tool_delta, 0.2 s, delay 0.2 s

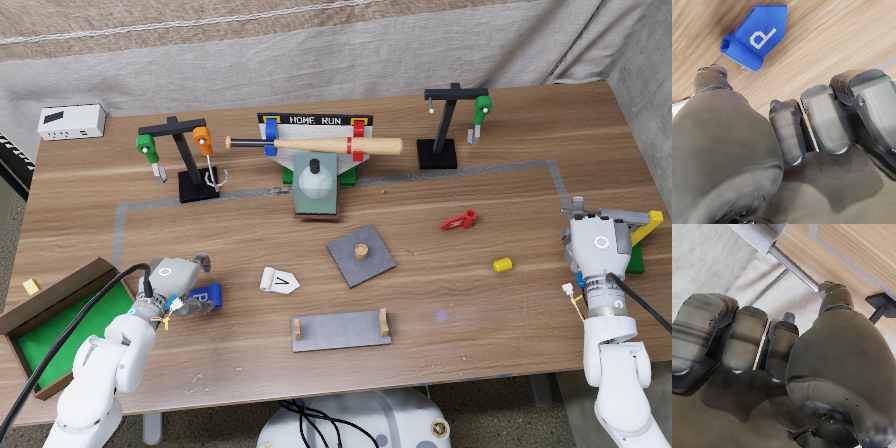R 447 848 463, 30 67 68, -17 74 -65, 40, tips -52 -135 240, -48 -184 240, -21 -138 141, 0 -139 138, 20 -145 131. L -259 958 370, 7 98 17, -18 -15 97, 60, tips -59 126 237, -57 197 237, -21 140 139, 0 142 135, 20 148 127. Camera 1030, 0 88 47, 100 0 0

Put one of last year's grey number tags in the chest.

R565489522495518489504t500499500i500500500 L500500500500500500503t500500500i500499500m500500500
